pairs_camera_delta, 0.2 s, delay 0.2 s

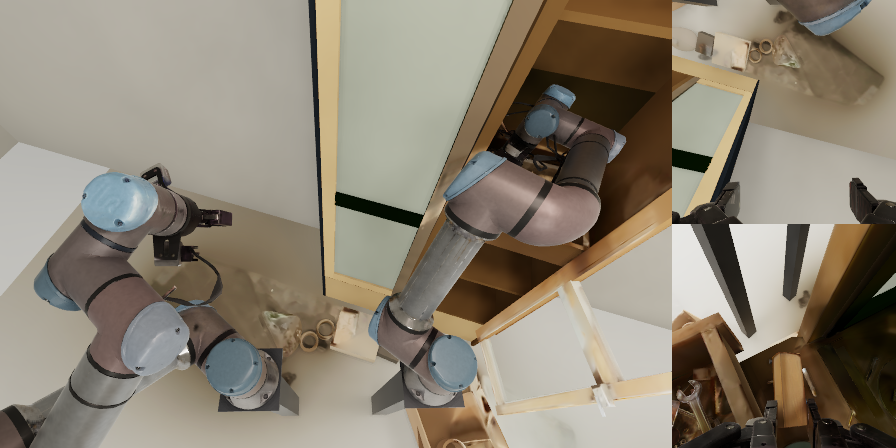R 509 -141 1146, -29 66 70, -69 -65 33, 26. L -287 -6 751, -2 7 100, -100 0 -2, 87. Camera 1062, 1 -52 -86

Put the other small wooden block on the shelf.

R: position x=-91 y=-25 z=+83 rotation rx=-6.2 ry=-9.1 rz=-11.3 grip=-25
